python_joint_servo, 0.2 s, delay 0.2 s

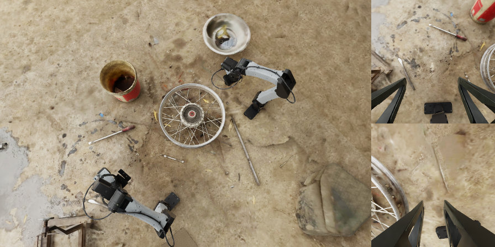R joints 10 75 56 -62 0 27, 237 -401 109, 14 2 -99, -29 -95 -6, 40. L joints 12 77 101 -85 7 11, 274 478 311, 49 -2 -87, -1 -100 2, 98. Camera 9 249 1465, 17 -18 -97, -73 -68 0
right.servo_j([0.170, 1.315, 0.976, -1.084, 0.007, 0.472])
right.gripper.move(0.040)
left.servo_j([0.208, 1.350, 1.768, -1.491, 0.121, 0.186])
left.gripper.move(0.098)

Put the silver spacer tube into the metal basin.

right.servo_j([0.472, 1.188, 0.842, -1.090, 0.049, 0.794])
